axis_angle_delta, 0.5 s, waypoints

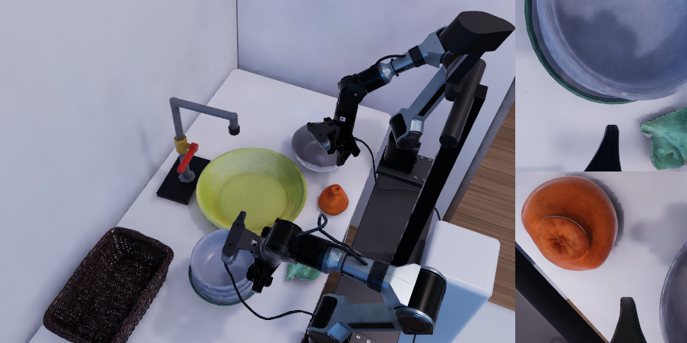R 149 -178 111, -2 18 -98, 76 -64 -13, 45. L 180 255 195, 29 -23 -93, 9 -96 26, 70. Camera -46 754 1186, 27 -57 -78, -90 -43 0

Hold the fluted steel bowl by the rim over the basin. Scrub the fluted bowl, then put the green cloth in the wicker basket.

right position: 3.0 -7.2 1.3; rotation: 0.29 -0.16 -0.94 36.8; gripper: 4.4
left position: -3.0 -7.4 -3.1; rotation: 0.25 0.08 -0.96 37.0; gripper: 7.0
